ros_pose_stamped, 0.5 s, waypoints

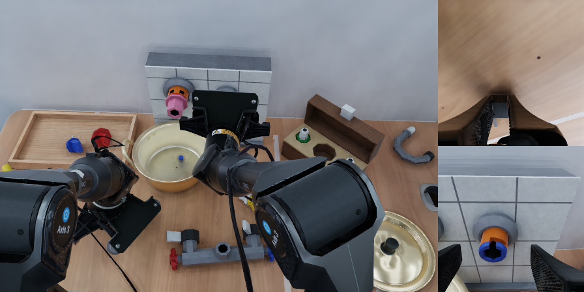R 420 -22 154, 94 -1 -34, -2 -100 -1, 72. L 239 214 16, 18 32 -93, -87 50 0, 18. Camera -133 -41 702, 64 4 -77, 6 -100 0
right_pose: {position: {x: 0.4197, y: -0.0218, z: 0.1540}, orientation: {x: 0.819, y: -0.010, z: 0.574, w: 0.002}}
right_gripper: {position: 0.0722}
left_pose: {position: {x: 0.2387, y: 0.2145, z: 0.0159}, orientation: {x: -0.492, y: 0.850, z: 0.095, w: 0.163}}
left_gripper: {position: 0.0178}

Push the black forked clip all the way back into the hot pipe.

right_pose: {position: {x: 0.4083, y: -0.1438, z: 0.1217}, orientation: {x: 0.834, y: -0.216, z: 0.501, w: 0.085}}
right_gripper: {position: 0.0429}
left_pose: {position: {x: 0.2396, y: 0.2161, z: 0.0180}, orientation: {x: -0.490, y: 0.851, z: 0.097, w: 0.165}}
left_gripper: {position: 0.0000}
